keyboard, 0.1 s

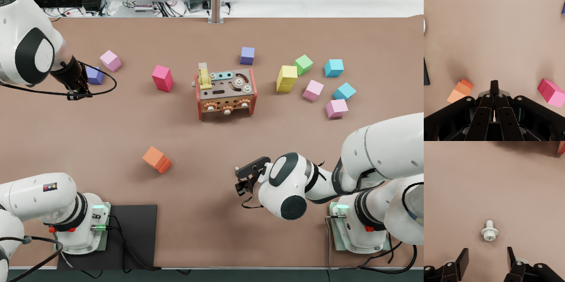R 131 967 204, -21 89 41, 88 -1 48, 56. L -395 699 417, 0 100 0, -1 0 100, 1. Camera 1040, 0 94 35, 100 0 0

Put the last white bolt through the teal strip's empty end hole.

R> a2 f7 w3 x1 L> x1
